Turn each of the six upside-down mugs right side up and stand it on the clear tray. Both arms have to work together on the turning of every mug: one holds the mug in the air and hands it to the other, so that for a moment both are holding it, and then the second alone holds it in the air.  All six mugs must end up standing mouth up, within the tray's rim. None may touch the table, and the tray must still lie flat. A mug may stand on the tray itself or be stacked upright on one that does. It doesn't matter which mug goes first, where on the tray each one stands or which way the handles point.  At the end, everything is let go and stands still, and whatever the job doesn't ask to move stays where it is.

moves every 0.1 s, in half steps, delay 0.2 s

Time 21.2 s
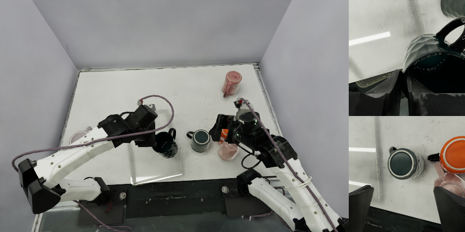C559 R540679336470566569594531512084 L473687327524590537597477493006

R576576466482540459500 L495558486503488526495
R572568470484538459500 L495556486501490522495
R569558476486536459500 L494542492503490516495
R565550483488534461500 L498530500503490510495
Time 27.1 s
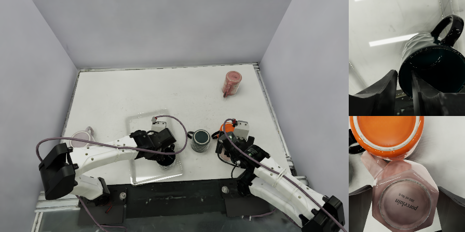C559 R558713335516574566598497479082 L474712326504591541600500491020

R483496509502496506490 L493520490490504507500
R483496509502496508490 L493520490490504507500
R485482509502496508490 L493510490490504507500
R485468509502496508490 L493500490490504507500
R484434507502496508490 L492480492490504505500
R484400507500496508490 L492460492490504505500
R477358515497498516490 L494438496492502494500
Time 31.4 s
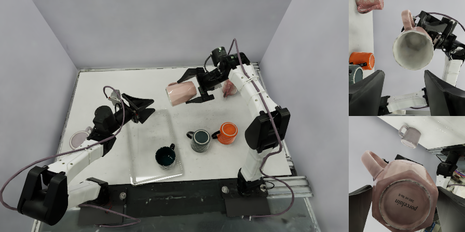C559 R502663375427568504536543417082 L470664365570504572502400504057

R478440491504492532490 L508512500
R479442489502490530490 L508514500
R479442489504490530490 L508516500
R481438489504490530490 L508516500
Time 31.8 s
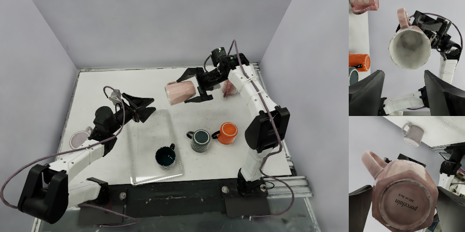C559 R502663375426567504534543417082 L470663365569502572500400503057

R481438489504490530490 L508516500
R481440489504490530490 L508516500
R481440489504490530490 L508516500
R481440489504490528490 L508518500
R481440489504490528490 L508516500
R481440489504490528490 L506510498
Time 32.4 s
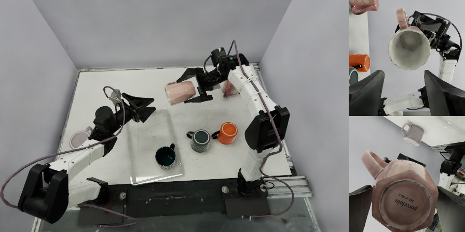C559 R501663375426567504534543417082 L471664365569502572500400504057

R481440489504490528490 L504504494
R481440489504490528490 L504504494
R482442491504492528490 L504504494
R484446491505492526490 L504504494
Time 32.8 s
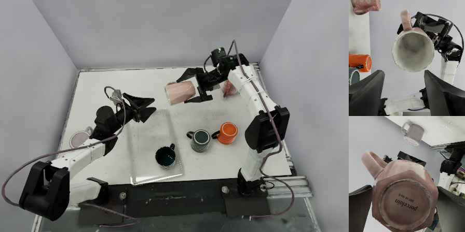C559 R501662375425566503534544417082 L471665366569503572500400504057

R486452491505494522490 L504504494
R491458489503494518490 L504504494
R493460488503494516490 L504504494
R493462486501494516490 L504504494
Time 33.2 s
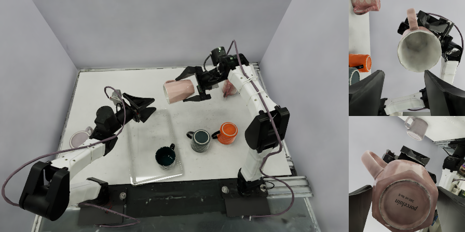C559 R500660376422562504533546418082 L471665366569503572500400504057

R493462486501494516490 L504506496
R493462488501494516490 L502506496
R493462488501494516490 L502506498
R493462488501494514490 L502504498
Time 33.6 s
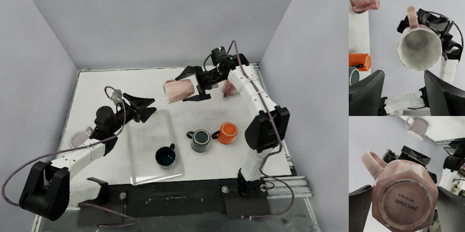C559 R500660376422562504533546417082 L471665365570502571500400504057

R493462488503494514490
R495462488501494514490
R491462485503494514490 L503514516502502502500
R489462485501494514490 L504526534504504502500
R487462485501494514490 L530528546506506504500
R485462485503494514490 L551514549510508505500
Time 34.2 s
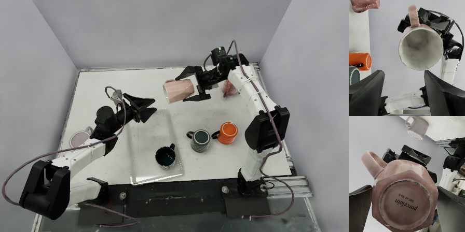C559 R500660376422562504533546417082 L472667366571503570500400504057

R483462483503494514490 L572478544518506501500
R481462483503494514490 L582452538522504499500
R481464481503492514490 L566450534520498497500
R481464479503492514490 L546460533514494497500
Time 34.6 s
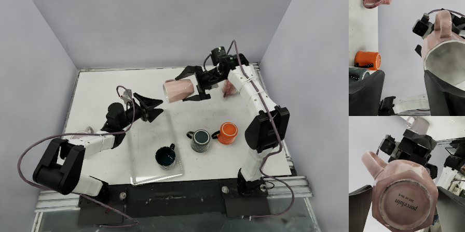C559 R499660376421562504532546417082 L483673371576506564504400505057

R483464479503492514490 L523468527510492499460
R485466481503492514490 L507474524508492498460
R485464481501492514490 L501480520506492500460
R485462479501492516490 L499504514498494504481
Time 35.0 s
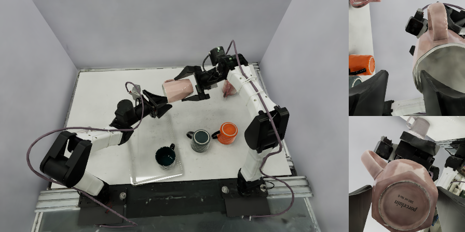C559 R499660376422563505532546417082 L488668373576500565501400498016

R485462479501492516490 L499508514496494504487
R485462479499492516490 L499510512496496504490
R485462477499492516490 L499508512496496506490
R485462477499492516490 L499508512498496506490
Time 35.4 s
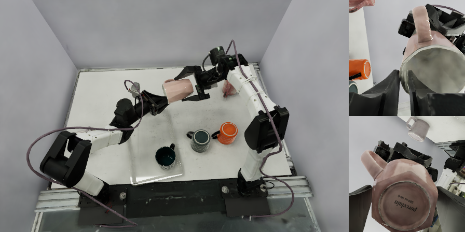C559 R499660376422563505533547418082 L488668373576499565500400498011

R489472479497494512490 L499494510502496502490
R491482479494496508490 L499478510506496498490
R491482479494496508514 L499478510506496498490
R491482479494496508500 L499480510506496498490
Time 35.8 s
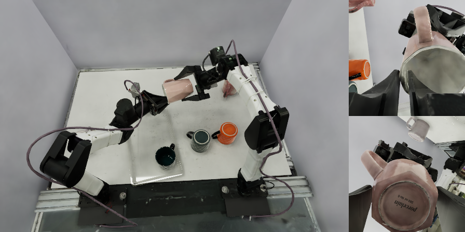C559 R499660376422562505533548419082 L488668374575499566500400499010

R491480479494496508500 L499480510508496498490
R491480481496496508500 L502480506508498498500
R493482484498496508500 L502474504508498498495
R493484484498496508500 L502472504508500496495
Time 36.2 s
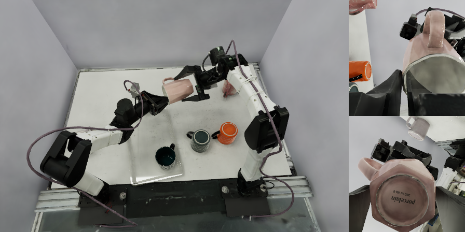C559 R499660376422562504532546418085 L487669374574500567501400499005

R503478482498496506500 L500472502508500496495
R513472483498496506500 L498470502508500496495
R537464484500496504500 L488472497506500498495
R561456487502496500500 L480470495506498500495
R582464494509496488500 L469468486501496510495
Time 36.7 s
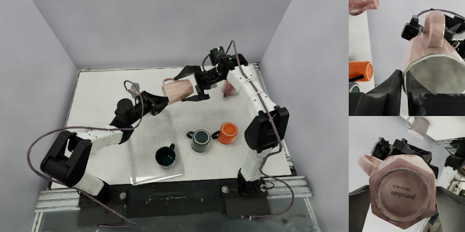C559 R499658375421561503532546417085 L487670374574502567502400500005

R592480497511494477500 L459458480497492518495
R582516502510492464500 L447446473495490526495
R576550510508494454500 L441444471492486530495
R573574520507494450490 L441458471488484535495
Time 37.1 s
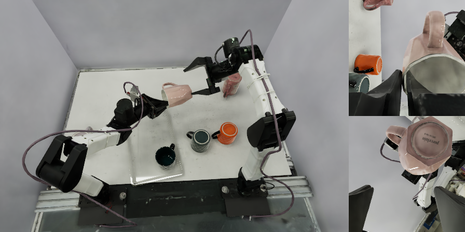C559 R511649378424563512533554423085 L484673371573515567513401508005

R575580526509496446490 L441466475484484539495
R578578534513494447482 L439472475482482541495
R582576537515496445488 L435472472482482543495
R584572539515494443482 L434472468482482543495
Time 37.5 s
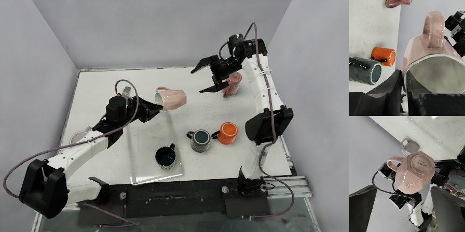C559 R519657384438577516544552427072 L477672364565536567531407520005

R584572541515494443489 L432470466480482545495
R586570543515494441482 L432470462480482545495
R588572543515494441488 L432470460480482545495
R590568547517494439492 L430472458480482545495
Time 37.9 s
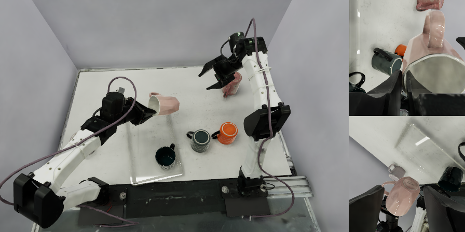C559 R529666391459588523558545432047 L467674359547561563552423537005

R591564553519494439500 L432474454480484545495
R591566555521494439500 L434476454478484545495
R593570557519494439500 L432482454475484547495
R595576555517494439500 L432498454473484549495
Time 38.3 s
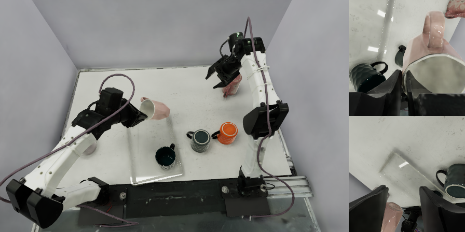C559 R537671397476592532568539438043 L460673353531576558563438547005

R595566557521494439500 L428512452473484549495
R595560557523494439500 L428532452475482549495
R593552555525496439500 L428544454475482549495
R578526544525496451500 L444530469484484537495
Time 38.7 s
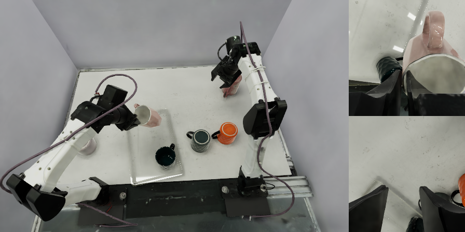C559 R547685405499592538579524443043 L451678345507589544573465559005

R574510542527496453500 L449540475484482535495
R568496538526498455500 L453546479486482535495
R566492534526498455500 L455552478486482535495
R559492527524498457500 L459550480486484531495
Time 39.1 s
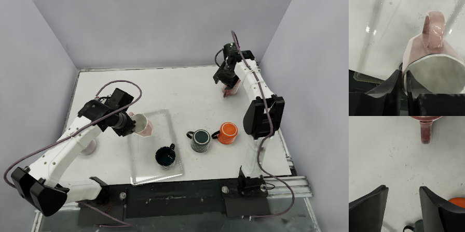C559 R553691410512588545583516447043 L447684342493593537575480563005

R553490521520500461500 L461538486490484528495
R547486515518500465500 L464526490495486524495
R541482512516500469500 L468520492497488522495
R536480506513500473500 L470514492497488518495
